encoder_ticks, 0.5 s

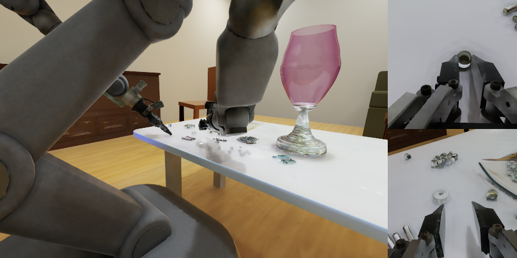R joints -75 68 -8 74 2 22 -17, 272 61 42, 47 81 -35, 86 -50 0, 30. L joints 107 -62 -18 -95 -3 -4 9, 186 189 12, 61 -36 -70, -51 -86 0, 14. Camera -287 -452 217, 68 70 -23, 72 -70 0
1199,2820,1952,2891,2068,2301,1856,30,3260,1338,1838,968,2012,2003,2146,14

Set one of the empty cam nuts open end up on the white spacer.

1199,2820,1952,2891,2068,2301,1856,29,3237,1333,1844,912,2011,2079,2146,10
